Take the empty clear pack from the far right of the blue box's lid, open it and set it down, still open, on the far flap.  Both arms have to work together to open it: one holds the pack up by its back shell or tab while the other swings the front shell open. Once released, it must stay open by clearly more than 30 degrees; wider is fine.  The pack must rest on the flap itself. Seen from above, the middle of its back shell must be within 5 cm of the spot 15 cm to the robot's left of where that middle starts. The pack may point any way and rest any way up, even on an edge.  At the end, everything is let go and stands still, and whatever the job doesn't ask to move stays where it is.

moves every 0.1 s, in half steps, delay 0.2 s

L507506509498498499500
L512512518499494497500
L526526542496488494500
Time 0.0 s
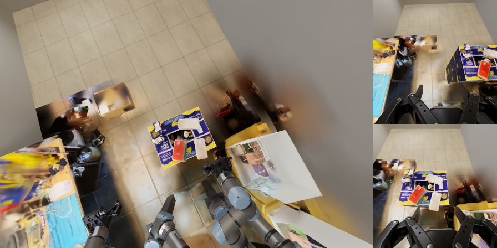C579 R533734246480587546592500540087 L391735187481587545593501537087

L537542560495484491500
L558562592492474488500
L577580620489468484500
L590592641488462482500
L598600653486458481500
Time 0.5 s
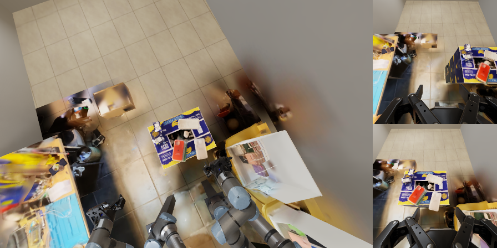C579 R533734246480587546592500540087 L395739194481589542590499544087

L604606662487456479500
L610610669487454479500
L613610673487454479500
L616612676485452478500
L615612673485454478500
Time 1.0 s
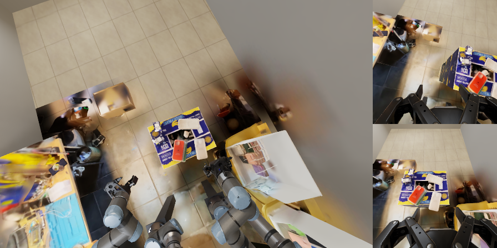C579 R533734246480587546592500540087 L409754216483593532578493562087

L613610668485454478500
L612610670485454478500
L614612671485454478500
L615614673485452478500
L615616673485452478500
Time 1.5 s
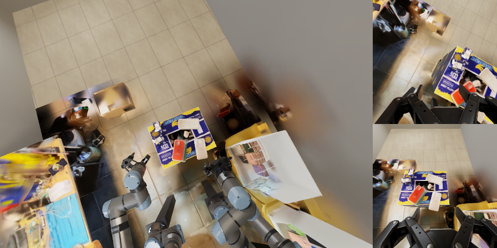C579 R533734246480587546592500540087 L427772245489597520558490581087

L614614671485454478500
L611612667485454478500
L613612668485454478500
L614614671485454478500
L615616673484452476500
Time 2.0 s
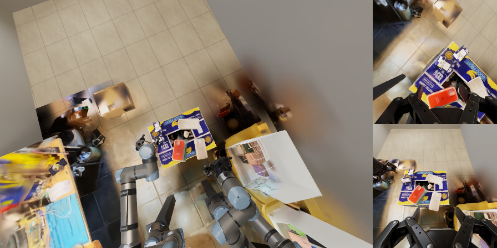C579 R533734246480587546592500540087 L444788271496599510535492593087

L617616674484452476500
L611616667485456478500
L605614656487460479500
L596614641489466484500
L588614629490472487500
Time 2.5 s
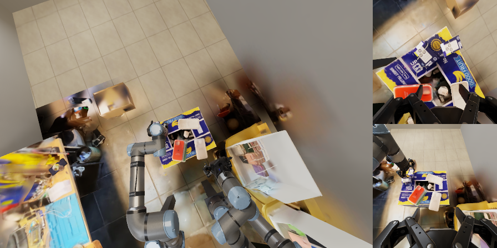C579 R533734246480587546592500540087 L460805297506600503511496599087

L572604605493480491500
L557594585494486493500
L541574561497492497500
L529558543
L519538526
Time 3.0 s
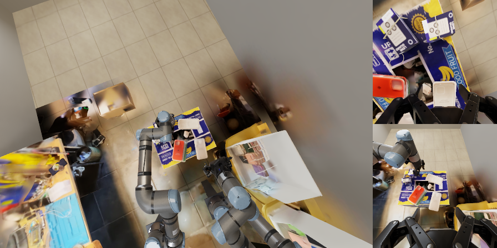C579 R533734246480587546592500540087 L471819312511599501500500600087

L513524514
L508514508
L505508504
L504506502
L502504501
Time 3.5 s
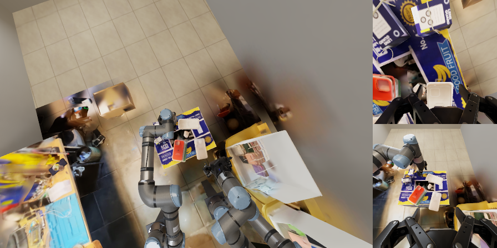C579 R533734246480587546592500540087 L473824317512599500498500600087

L502504501
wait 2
L504512500500500500487
L504522500500500500487
L507540499501502498461
L510556498498502499461
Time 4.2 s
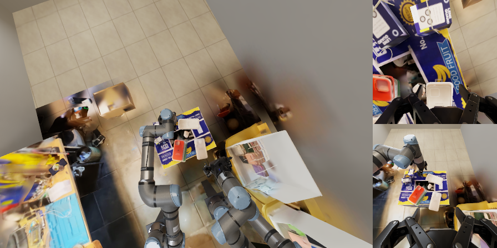C579 R533734246480587546592500540087 L474825317512599500498500600087

L508562497498502499462
L508562497498502499466
L505552498500500500477
L505542498500500500491
L503530499
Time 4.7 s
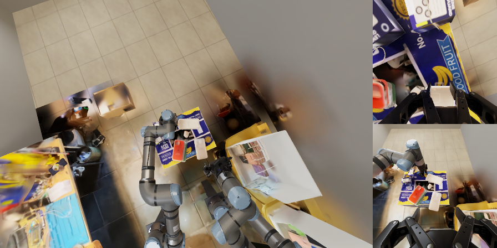C579 R533734246480587546592500540087 L475833317512599500499500600043

L503520499
L501512498
L501508498
L501506498
L501504498
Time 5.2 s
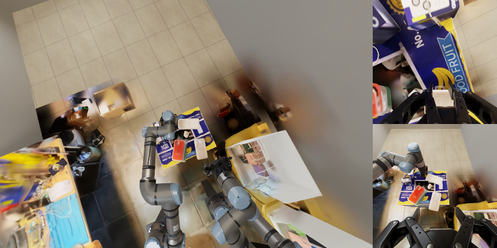C579 R533734246480587546592500540087 L475836317512599500499500600041

L501504498
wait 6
L502498501
L504498500
L504498500500500500491
L504498500500500500491
L504498500500500500460
L502498501500500500460
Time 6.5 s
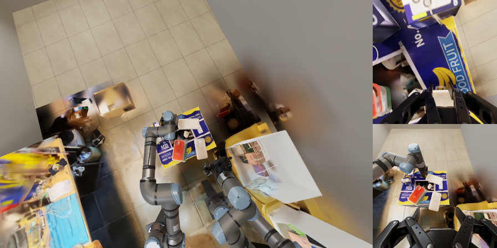C579 R533734246480587546592500540087 L475836316512599500499500600041

L502498501500500500466
L500498500500500500469
L499498502500500500475
L499500502500500500475
R497502501 L499492502500500500475
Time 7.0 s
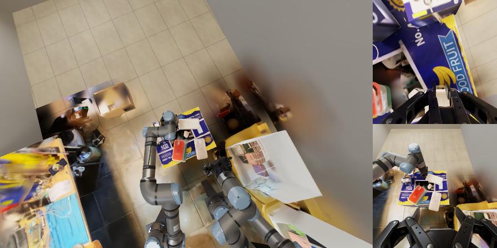C579 R533734246480587546592500540087 L476836316512599500499500600026

R495506502 L499486502
R480526511504500502494 L493468497500498500490
R465546520507500503494 L488454493500496500490
R437582534515500506484 L472438484501488498490
R416610544518500508484 L457428473503482499490
R396636555524500510475 L434432456501472498490
R382654562526500511478 L418438443502464501490
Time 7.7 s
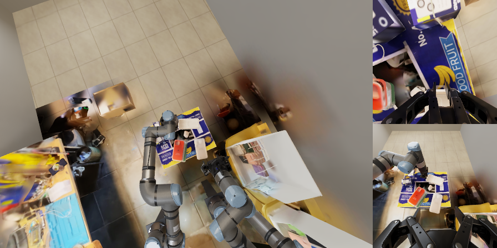C579 R528740249478584549592500540082 L474831315512599500496501600026

R374666566528500512472 L405444433500458500490
R371672567529502513477 L395448426500454500490
R369674568529502513471 L396454427500454500490
R369676566529502513477 L400458429502456501490
R366680569531500513470 L420466444502466501490
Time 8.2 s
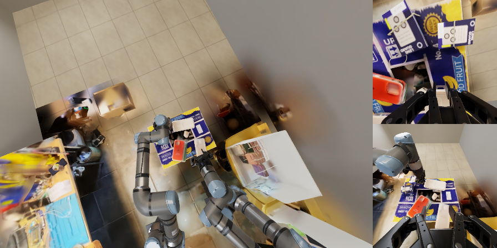C579 R509764260474575560592500540055 L462823306512599502477501597026

R363684570531500513476 L438474456502474501490
R366684569531500513470 L460482472502482501490
R367682567531500513476 L474486484500490500490
R376674566529502513473 L484490491
R382668567528502510480 L491492496
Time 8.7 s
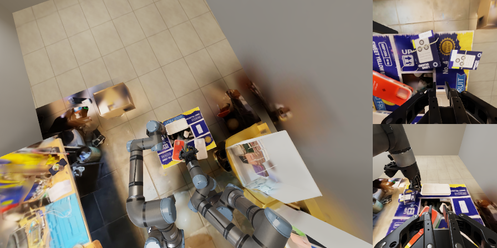C579 R488791271469562572592500540024 L452820299512599504462501593026

R396646571523500508481 L494494498
R407628573518500508487 L496494500
R429600570513500506492 L496494500
R447576567507500503500 L496494500
R466552555 L497494501
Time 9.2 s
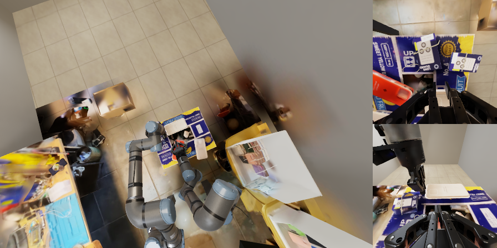C579 R471813282466552579592500540003 L451820298512599504461501592026

R477536544 L497494501
R486522529 L497494501
R492512518 L497496501
R495506511 L497496501
R498504506
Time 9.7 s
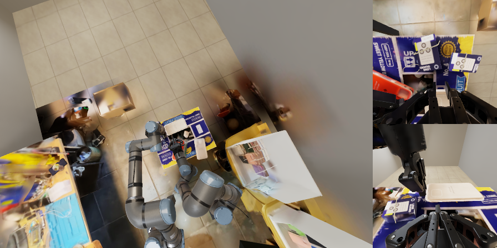C579 R467820289466550580592499539000 L451819298512599504461501592026

hold
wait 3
R495502507
R490502513
R488504519
R486504522
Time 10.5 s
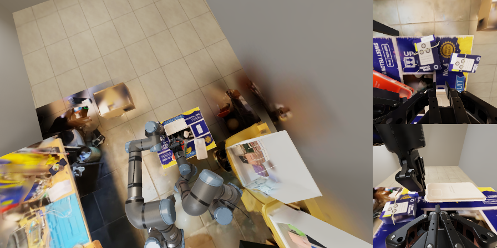C579 R466820289466550580592500539000 L451819298512599504461501592026

R488504517
R492502514
R494500508
R497496507
R498492506
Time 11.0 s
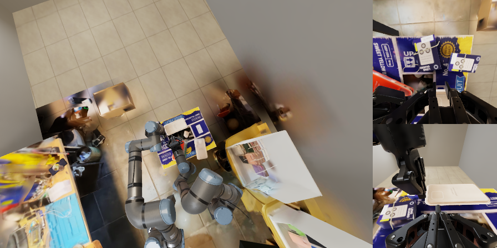C579 R464820292466550580592500539000 L451819298512599504461501592026

R498490504
R499484502 L503502497
R499478502 L503502497
R498472504 L503502497
R498468504 L503504497
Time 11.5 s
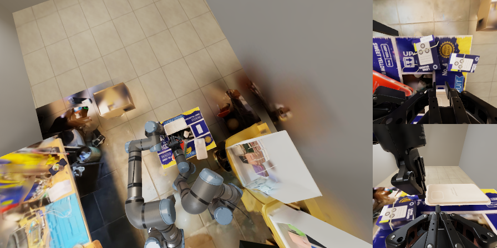C579 R464820293466550580592499539000 L450818299512599505461500592026

R498466506 L503504497
R498466506 L502504494
R498474504 L502504496
R498482504 L501504498
R498488504
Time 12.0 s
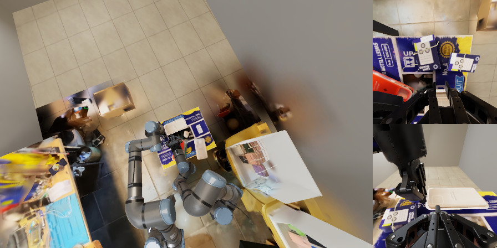C579 R464816293466550580592499539000 L451818299512599504461500592026

R498492506
R500500500
R500500500
hold
hold
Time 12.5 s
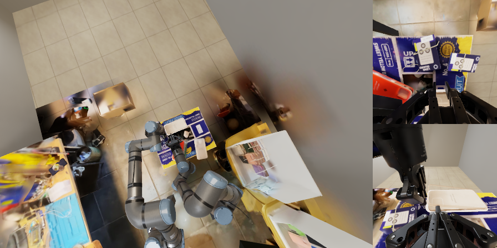C579 R464815294466550580592499539000 L451819298512599504461501592026

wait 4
R504494502
R507486505
R516466513
R523450523
R537436531
R545426537
R561420541
R574418545
R592426548
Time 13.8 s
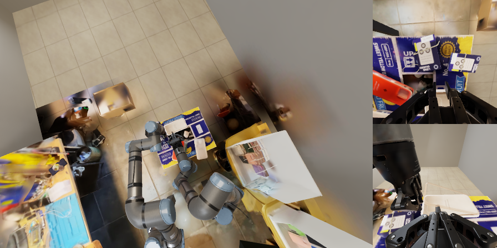C579 R469807297466550580592499539000 L451819298512599504461501592026

R604434551
R609446551
R611456550
R604466547
R598474544
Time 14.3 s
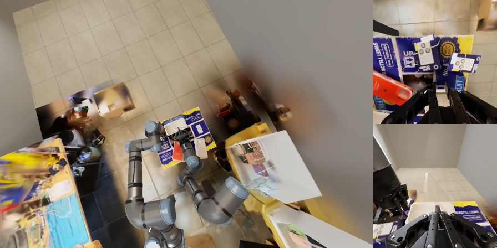C579 R481798304466550580592499539000 L451819298512599504461501592026

R578480536
R562486529
R541488520
R525492513
R514492508
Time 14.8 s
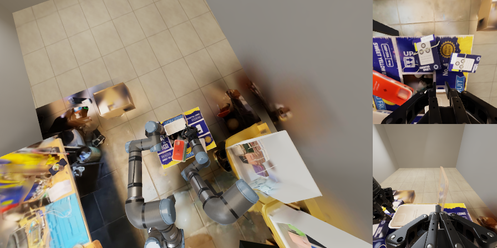C579 R496795310466550580592499539000 L451819298512599504461501592026

R507494505
R503494503
R501494503
R499494502
R499494502
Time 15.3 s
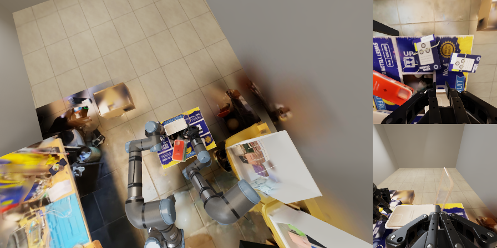C579 R497794311466550580592499539000 L451819298512599504461501592026

R499496502
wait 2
R506496487 L500502500
R511494474 L500504500
R524488443500500500514 L500522500
R537484414500500500506 L500538500
R542476403500500500527 L501564498
R543470401500500500527 L501582498
R540466406500500500540 L501586498
R537462414500500500540 L501584498
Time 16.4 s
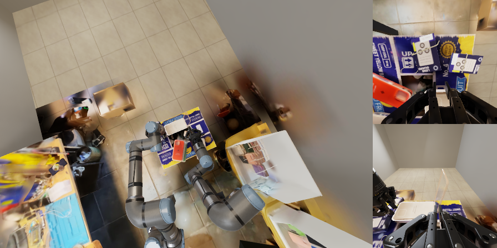C579 R501792302466550580592499539009 L451822299512599504461500592026

R536462417500500500540 L501570498
R535460419500500500540 L501556498
R529466432500500500540 L501540498
R524472443500500500539 L501530498
R517482461500500500535 L501520498
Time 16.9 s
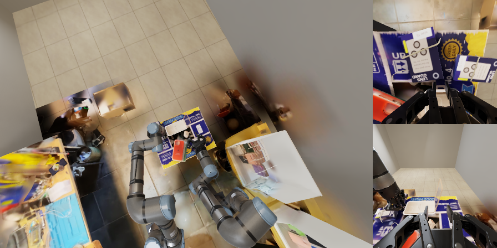C579 R507786289466550580592499539051 L451833299512599504461500592026

R510490476500500500527 L501514498
R506494487500500500516 L501510498
R503498493500500500506 L501508498
L500506500
hold
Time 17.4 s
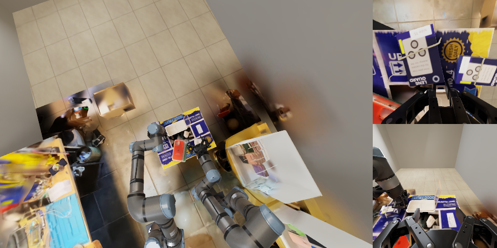C579 R509783284466550580592499539088 L451836298512599504461501592026

hold
hold
L500500500502500501514
L500500500502500501508
L500500500502500501523
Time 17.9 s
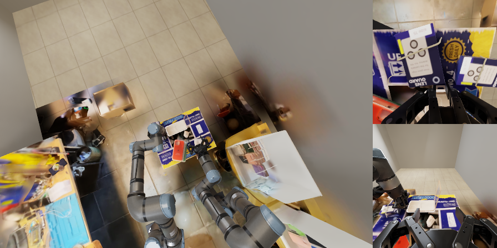C579 R509783283466550580592499539088 L451836298512599504461501592026

L499498497500500500523
L499488497500500500522
L499478497500500500513
L497452497500500500505
L496428498
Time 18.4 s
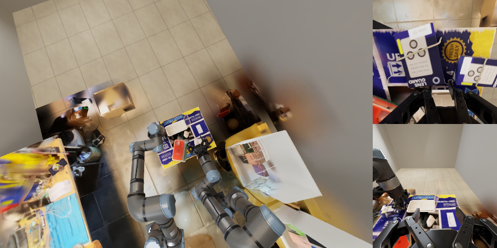C579 R509784283466550580592499539088 L451837298511599505461500592049

L494396499500500500512
L492376499502500501512
L488360497502500501531
L486350496502500501531
L486364496502500501531
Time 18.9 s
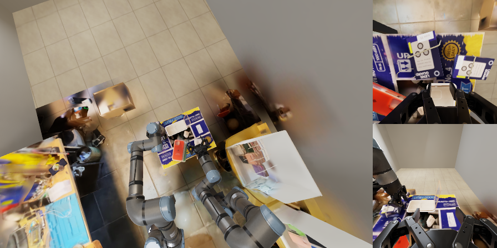C579 R509784283466550580592499539088 L450825298512599504461501592057

L488382497502500501527
L492414499500500500517
L494442499500500500508
L496464500
L497478501
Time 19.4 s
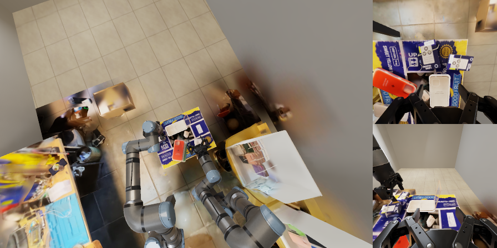C579 R509784283466550580592499539088 L449809297511599504461501592088

L497484501
L497488501
L498492499
hold
hold
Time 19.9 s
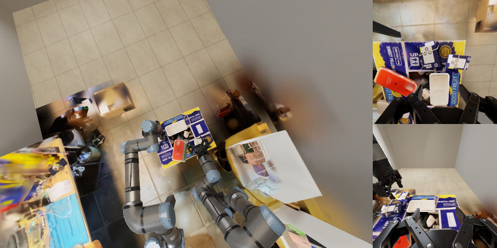C579 R509784283466550580592499539088 L449806297511599504461501592088

hold
L502504501
L502506501
L502506501
L502506501
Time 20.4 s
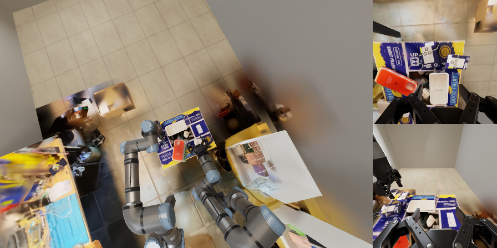C579 R509783283466550580592499539088 L448805297511599504461500592088

L503506499
L503506499
L501506498
L501506498
L501504498
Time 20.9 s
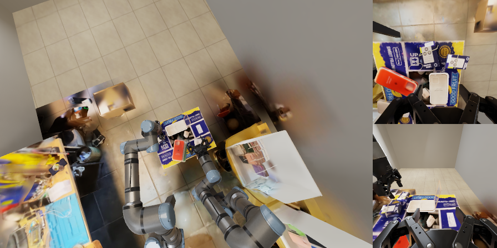C579 R509783283466550580592499539088 L448805297511599505461500592088

hold
hold
hold
hold
hold
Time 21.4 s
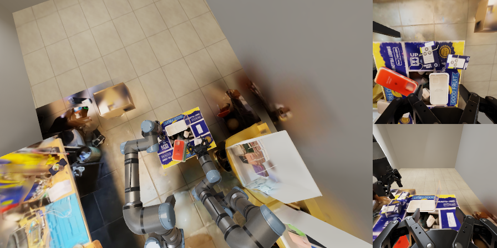C579 R509783283466550580592499539088 L448806297511599504461500592088

done
